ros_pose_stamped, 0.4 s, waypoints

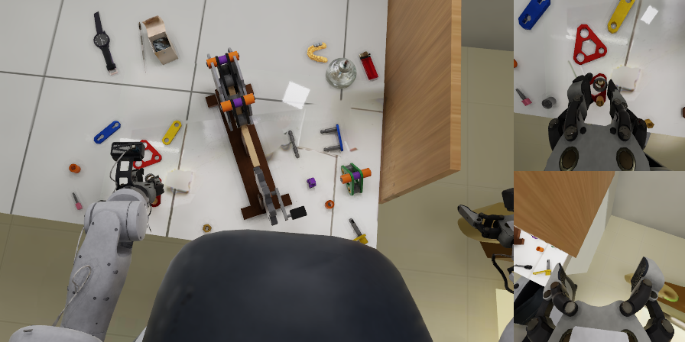R 354 -447 206, 75 30 -58, 38 -93 1, 121. L 334 299 57, 49 6 -87, 14 -99 1, 25. Camera 177 14 1030, 21 2 -98, 11 -99 0
right_pose: {position: {x: 0.3540, y: -0.4471, z: 0.2063}, orientation: {x: -0.872, y: -0.175, z: -0.449, w: 0.082}}
right_gripper: {position: 0.1206}
left_pose: {position: {x: 0.3345, y: 0.2991, z: 0.0565}, orientation: {x: -0.964, y: -0.069, z: -0.257, w: 0.015}}
left_gripper: {position: 0.0251}

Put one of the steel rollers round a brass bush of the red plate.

left_pose: {position: {x: 0.3354, y: 0.2992, z: 0.0511}, orientation: {x: -0.963, y: -0.069, z: -0.259, w: 0.016}}
left_gripper: {position: 0.0000}
